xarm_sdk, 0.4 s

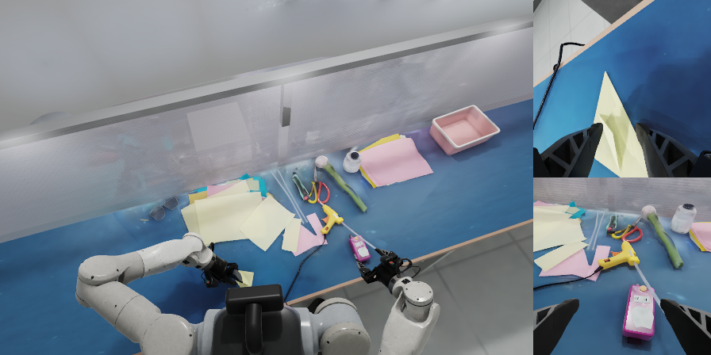R 260 -406 147, 77 30 -56, 38 -92 3, 82. L 246 77 26, -30 -56 -77, 0 81 -59, 33. Camera -88 -21 1306, 53 -3 -85, -8 -100 -1
right.set_servo_cartesian([259.7, -406.3, 147.1, 176.8, -55.8, 24.9])
right.set_gripper_position(850)
left.set_servo_cartesian([246.3, 77.2, 25.6, -142.8, -14.0, 169.5])
left.set_gripper_position(339)

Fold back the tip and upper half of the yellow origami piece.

left.set_servo_cartesian([250.6, 65.1, 25.9, -142.8, -14.0, 170.1])
left.set_gripper_position(334)
